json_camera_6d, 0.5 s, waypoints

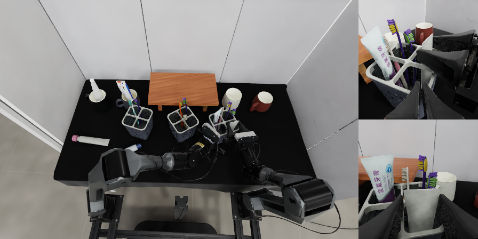R 242 25 833, -18 -81 55, 98 -14 11, 43. L 171 63 824, 65 -38 65, 70 64 -32, 2. Camera 883, 2 -50 -87
{"right": {"position": [0.242, 0.025, 0.833], "rotation": [0.016, -0.564, -0.826, 0.984, -0.138, 0.113], "gripper": 0.043}, "left": {"position": [0.171, 0.063, 0.824], "rotation": [0.294, -0.666, -0.686, 0.699, 0.639, -0.322], "gripper": 0.002}}

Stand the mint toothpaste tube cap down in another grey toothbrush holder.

{"right": {"position": [0.249, 0.043, 0.801], "rotation": [0.010, -0.587, -0.810, 0.984, -0.137, 0.112], "gripper": 0.044}, "left": {"position": [0.130, 0.021, 0.756], "rotation": [0.208, -0.677, -0.706, 0.701, 0.607, -0.375], "gripper": 0.003}}
